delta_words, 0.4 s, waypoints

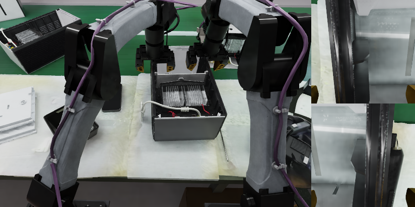R 174 432 556, -6 99 14, 100 5 6, 80. L -4 432 549, 1 98 20, 100 -1 1, 80. Camera 546, 0 75 66, 100 1 0

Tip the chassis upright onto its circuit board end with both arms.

R right 4 down 5 near 1 tipnear 1 cw 1 tipright 3 L left 1 down 7 near 2 tipnear 1 tipleft 1 close 1
